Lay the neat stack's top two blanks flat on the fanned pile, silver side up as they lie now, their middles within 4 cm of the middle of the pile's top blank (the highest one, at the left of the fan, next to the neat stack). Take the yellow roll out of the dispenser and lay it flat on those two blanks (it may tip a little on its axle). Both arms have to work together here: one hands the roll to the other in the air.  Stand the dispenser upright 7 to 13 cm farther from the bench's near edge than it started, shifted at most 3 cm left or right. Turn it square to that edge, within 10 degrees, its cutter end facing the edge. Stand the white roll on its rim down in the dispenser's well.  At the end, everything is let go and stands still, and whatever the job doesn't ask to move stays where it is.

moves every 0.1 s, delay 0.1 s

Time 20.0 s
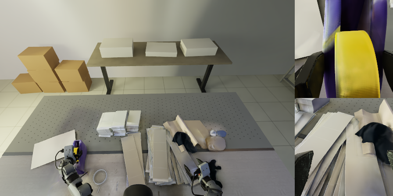C546 R560703324462532587592504539082e568718263 L380729352491561579599498513058e418700287

L504508503499501501518
L505511502497500499514
L508517500495500497500
L508518499495500497500
L508519499494501497500
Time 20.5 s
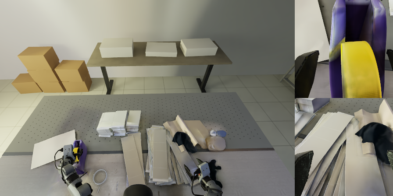C546 R560703324462532587592504539082e568718263 L379727353489558581599501513075e418700286

L506513500496501498500
L502500486496500499500
L499487473496500500500
L502485481
L505487497502502498500
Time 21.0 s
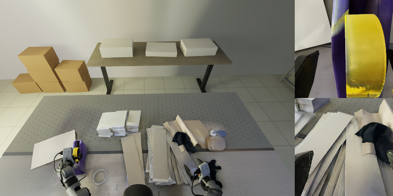C546 R560703324462532587592504539082e568718263 L379729347489564576599502513075e417702282

L503497502
hold
hold
hold
hold
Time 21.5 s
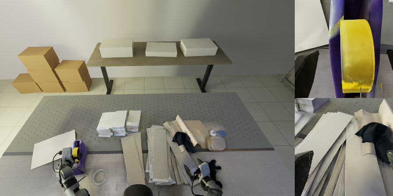C546 R560703324462532587592504539082e568718263 L380727347491563577599500512075e416702281

L500499500500500500460
L500499500500500500460
L500499500500500500460
L500500500500500500469
L500500500500499500481
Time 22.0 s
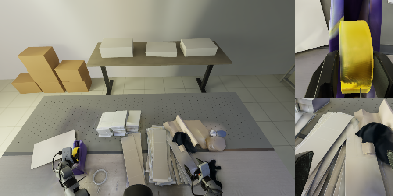C546 R560703324462532587592504539082e568718263 L380726347491563577599500512029e416701281

L500500500500499500484
L500500500500500500484
L500500500500500500484
R493499503502496498500 L500486499
R486498506505492496500 L500470500
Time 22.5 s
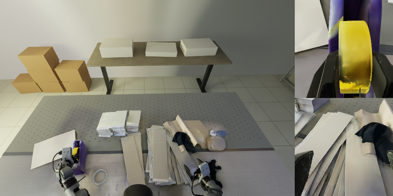C546 R560703324461532587592503540082e568718263 L380726347491563577599499512028e416700281

R478498509507487494500 L500461499
R475498509508486493500 L498462497
R477498508507487494500 L497475495496499500490
R474498508508486493495 L506482496500505504490
R469497510509484492495 L514486497504510508490
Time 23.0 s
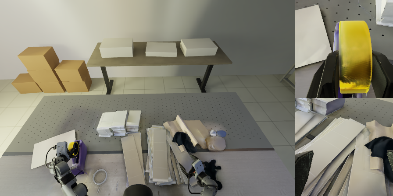C546 R552702328449528581583492555081e567719266 L381708347492560580599500511028e416692283

R464497510510482491495 L529479504510516510490
R463497510510482490500e500497511 L539472510513518510490
R464498510510482491500e500496512 L543474509514519510490
R463497509510482491500 L544478507514518510490
R473497505507487495500 L531484505511512507490
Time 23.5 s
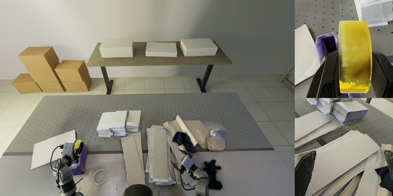C546 R537701333433525569564473572075e566719270 L393704347502552586598514489028e414697276

R475498505506489494495 L531486504512511507490
R474497506507488493495 L534491502511512508490
R476497506508489494500 L532496501509511507490
R476499505507489494500 L532493500511511508490
R474498505508488494500 L534497498511511508490
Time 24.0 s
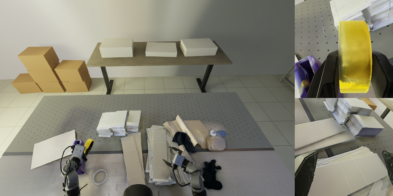C546 R525700335422526557545460580071e566717277 L408702348515540590593527473028e414706272

R475498505508489494500 L533498498509510507490
R476499505508489494495 L533497497510510508490
R474499504508488493495 L535500496510510508490
R475498504508489494500 L533502496509510508490
R474499504507489494500 L533500496510510509490
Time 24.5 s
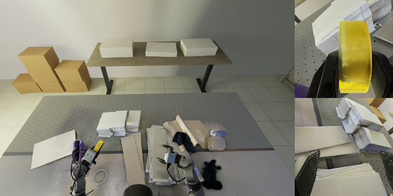C546 R514699338415528545526448581067e564715284 L425704346528531591584539461028e417714268

R473499504508488494500 L534503495510510509490
R475498504508488495500 L533505495509509508490
R474499503508488494495 L533504494510510509490
R472498503509487494495 L535505493510511510490
R475498503508489495500 L531505494509509509490
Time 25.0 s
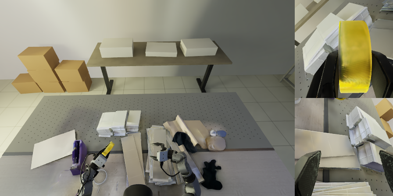C546 R502699339411532532506439579063e560713292 L440706343540522589571554455028e419720265

R473499503509487494500 L532504492510510509490
R469499503510485493500 L534506490511512510490
R477498502508489495500 L525504493509509508490
R477501502508489494500 L520502493510509509490
R472500502510486493500 L517502491511511510490
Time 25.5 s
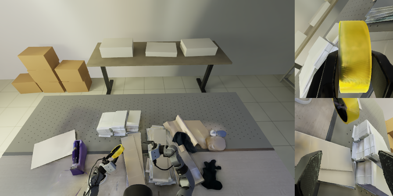C546 R491700341409538518486431571062e552709301 L454708339552516584555568452028e422723261

R466499502512482492500 L512503493508508508490
R467502501512482492500 L504502497504503504490
R469504500512482492500 L500502499
R470505499512481492500 L498502500
R472508499508488494500 L498502500
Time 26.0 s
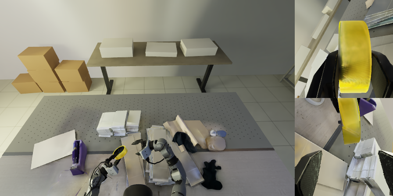C546 R477701342412547501461425553062e542704308 L458708337559513580546576454028e422724260

R475510499504494498500 L498502500
R478508499 L498502500
R480503498503499501500e491496502
R487498498503499501500e496495502
R488497498
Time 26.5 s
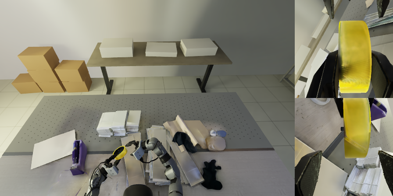C546 R468708342415552497453426548062e534703310 L458709337558513580546576454028e422724259

R488495497
R487495497502498502500
R488495497502499502500
R488495498503499501500
R490494498502499502500
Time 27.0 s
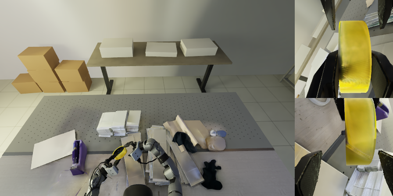C546 R465710342414552497453426548062e532703311 L457709337558513581546576455028e423724259

R491494498502499501500
R491493497502498502500
R492493497502498502460
R494492498503498502460
R495491498503499502464
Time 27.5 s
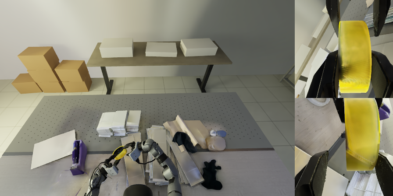C546 R463711342414551497454425548039e531703311 L458709337558513580546576454028e423724259

R497494496502498500483 L498497502
R497494496502498500484 L498497502
R497494496502498500484 L499498502
R497495496502498500484 L499498501
R497496496 L499499501
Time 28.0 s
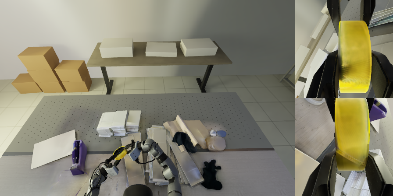C546 R463710343414551499455424547028e531702311 L458709336559513580545576454028e423724259

R497497496
R498497497
R498497497
R498498497
R498498496
R498498496
R498498497
R498498497
R498498497
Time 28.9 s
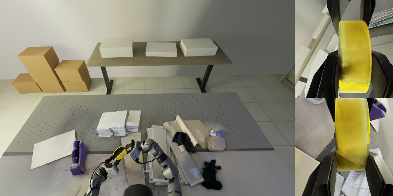C546 R463709343414551500454424547028e531702311 L458709336559513580546576455028e423724259

R498498497
R498499497
R498498497
R498498497 L499500501500500500534
R498498497 L499500501500500500534
R498498498 L501502499499501501525
R500497503 L504504497498503501506
R500497503 L504503497498503501500
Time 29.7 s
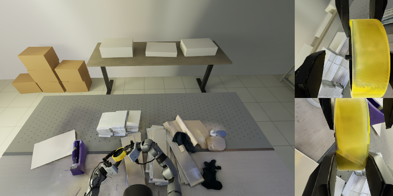C546 R462709341415552497452424545028e530702311 L457708338557511582548576456061e423724259

R500498502 L503502498
R501499502 L502501499
L493499487
L484497474
L479492466
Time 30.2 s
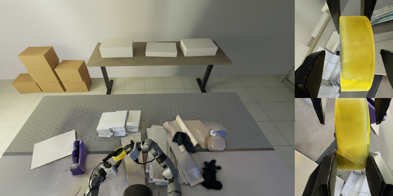C546 R462709342414551498454424546028e531702311 L455710335558515580546576453061e423724257

R514497504501502500490 L489492469506503505500
R528495507503505499490 L499495473510506512500
R538494507504506499490 L508502481510508514500
R538495505505505500490 L510507487508507514500
R538494504505504500490 L510511491506506512500
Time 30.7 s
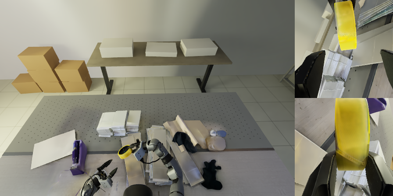C546 R472708344415553505455423545028e538703309 L452709323562514578534584458061e425724246

R539496503505504500490 L513514494505506512495
R539496502505505500490 L515515497504506512495
R539498502505505501490 L516516498504506512500
R540498502505505501490 L518516500504505512500
R541499502505505500490 L519516502504505512500
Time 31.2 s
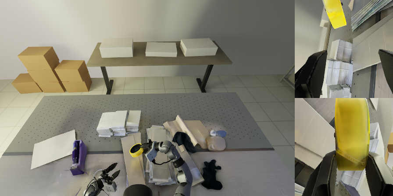C546 R490707345417553516458420543028e551704304 L458714321565519573514592464057e427725246

R541498501505505500490 L520515503504505512500
R540499501505505500490 L521515505504506512495
R541500501505505500490 L522516506504505512495
R541500501505506500490 L522516507503505512500
R543501501505507500490 L521515509503504512500
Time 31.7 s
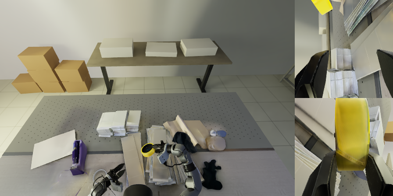C546 R508707345419553527460418541028e561705296 L466720323566526570493596471053e428728251

R543501500505507499490 L521514511502504513500
R543500500505507499490 L520515513502503513500
R543500500505507500490 L519515514501503513495
R544502500505507500490 L518515516501502513495
R545503499505508499490 L517515517501501513500
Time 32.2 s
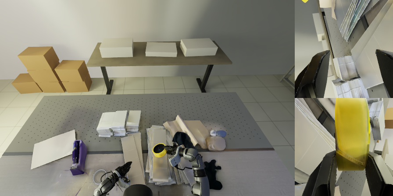C546 R526708344424552538462416539028e567704288 L475725328564535568473594478050e429731260

R545505498505508498490 L517516517500501513500
R545506497504509498490 L517517517500501514500
R544506497505509498490 L517517517500501514500
R530504498503506499490 L511512510500501509500
R526508499503506498490 L508510507500500507500
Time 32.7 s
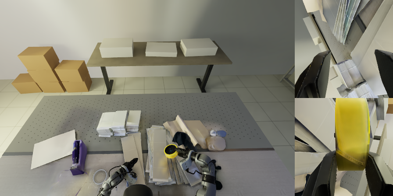C546 R544710343430551550464414537028e570704281 L481731336558545568454587482048e433732271

R526513499502507497490 L507509506500500506500
R527516498502508497490 L508507507500500506500
R523515498502507497490 L508506506500501505500
R519514498502506497490 L507505505500501504500
R517512498501505497490 L506504504
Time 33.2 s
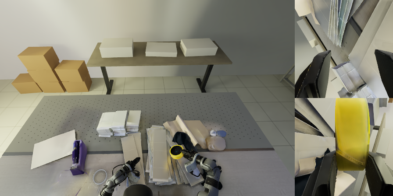C546 R553713342435549558465413535028e571705279 L484734338554550568446582482048e435732274

R512509498499503498490 L505502502
R508507498 L505502501
R505506498 L506503501
R504506498 L506505501
R504506498 L505506501
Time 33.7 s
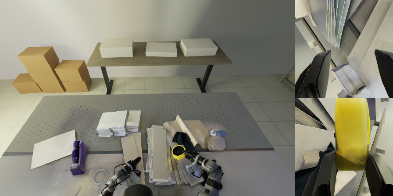C546 R555715342437549560465413534028e571706279 L485736339553551568444581482048e435733275

R504505498 L505505501
R503504499 L505504501
R502503499 L505502500
R501502499 L504501500
L504499499
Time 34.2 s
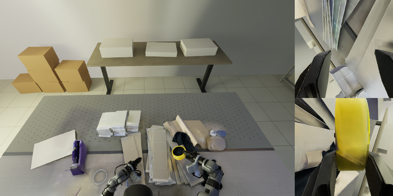C546 R556716342438550560465413536028e571705279 L485739340552551568444581482048e436733274

L504499499
L504499499
L504498499
L503498500
L502498500
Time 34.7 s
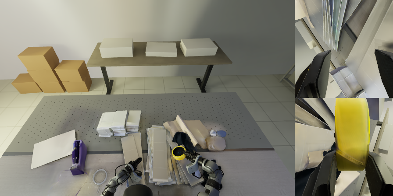C546 R556716341438551560464414536028e571706278 L486739339553551568444581482048e436733275

hold
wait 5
L510501504
L520503507
L520508507
L514512505
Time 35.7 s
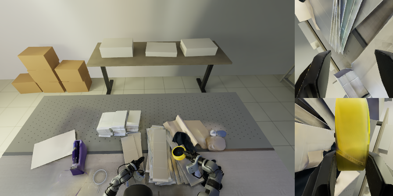C546 R556716341438551560464414536028e571706278 L491738341554549568446582484048e439734277

L507510503
L502507502
L495504499
L489502496
L485501494
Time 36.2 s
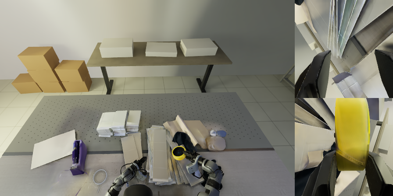C546 R556716341438551560464414536028e571706278 L493741342553550568444581483048e441735277

L486500493
L486500493
L485500493
L484500493
L485499493
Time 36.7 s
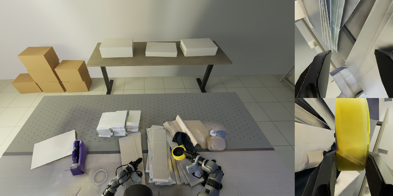C546 R556716341438551560464414536028e571706278 L486741340552550569444581483048e436733274

L489492495
L494485496
L484486493500501498500
L471491489501501497500
L462495487501502495500
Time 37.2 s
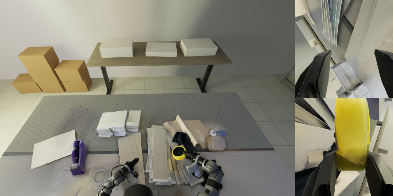C546 R556716341438551560464414536028e571706278 L479737338553550568444581483048e431730271

L475493491501502495500
L474493492501501495507
L470494491501501495507
L466496489501501496500
L471494492501501495500
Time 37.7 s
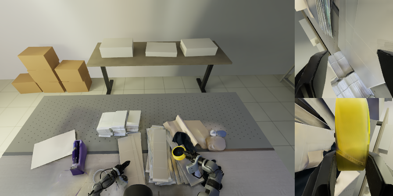C546 R556716341438551560464414536028e571706278 L466736333557547568448584485054e422723262

L476496494501500495500
L480498495501500496500
L483500496501499496500
L485500497
L486501497
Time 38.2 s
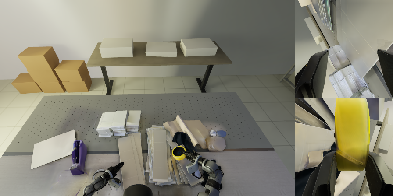C546 R556716341438551560464414536028e571706278 L458735331560542568453588487054e419719257

L487502497500499499500
L487502497
L487502497
L488502497500499499500
L491501498
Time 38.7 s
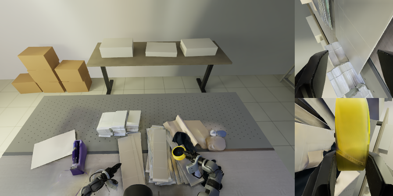C546 R556716341438551560464414536028e571706278 L454736330561540568455589488054e419718256

L493501499
L495500500
L495501500
L495501500
L496500499
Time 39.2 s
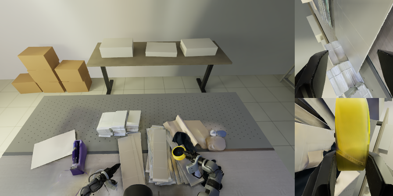C546 R556716341438551560464414536028e571706278 L453736330561540568456589488054e419718255

L497500499
L498500500
hold
hold
hold
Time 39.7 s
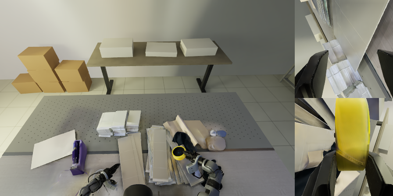C546 R556716341438551560464414536028e571706278 L452737330561540569456589487054e419718255

hold
L505510500501502496500
L511521500502503492500
L510524500501502494500
L508518499500502497500
L512509501
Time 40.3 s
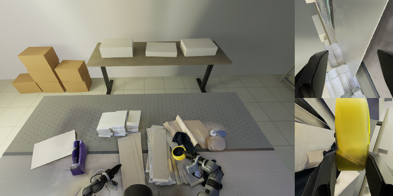C546 R556716341438551560464414536028e571706278 L455741330565533568463592490054e421722256

L518505503
L518503504
L516502504
L509499502500500499490
L503495500501500497490
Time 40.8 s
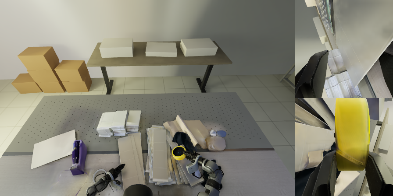C546 R556716341438551560464414536028e571706278 L460742331566533568464593490052e423725257

L500491499502500494480
L500488499502500492484
L500492499502500492475
L500495499502500493482
L499499499501500496477
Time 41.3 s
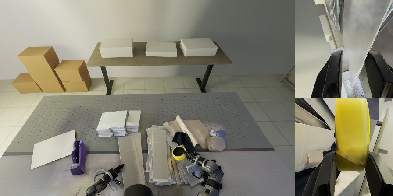C546 R556716341438551560464414536028e571706278 L460739331568526569471596493019e423725257

L499501498500500498485
L500502498
L501502499
L501486499
L501471499
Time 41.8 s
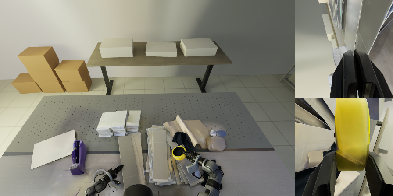C546 R556716341438551560464414536028e571706278 L460739331568524569474596493001e423725257

L502473499
L502486500
L501497500
hold
hold
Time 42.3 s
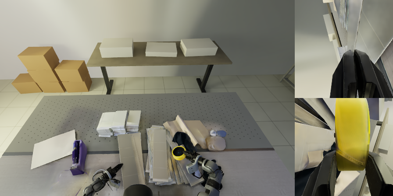C546 R556716341438551560464414536028e571706278 L460732331569524569474596493002e422723257

L513500505500502499499
L525500511500505500499
L536501514500507500499
L539505514499507500499
L535506512499506501499
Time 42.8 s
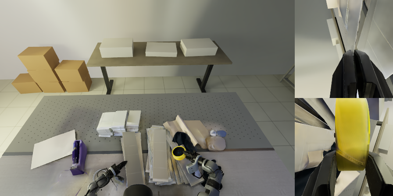C546 R556716341438551560464414536028e571706278 L468730335573522565475597496002e423725263

L535506513499506501499
L536506514499506502499
L535506513499506501499
L536506512499506502499
L538506512499506502499
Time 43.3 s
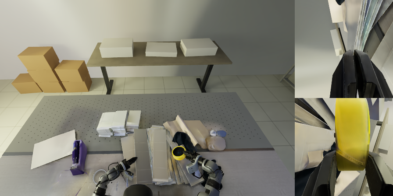C546 R556716341438551560464414536028e571706278 L484730340579521558475597498002e430729274

L536505511499506502499
L536506511499506502499
L538506512499507502499
L537506511500507502499
L536510509500507502499
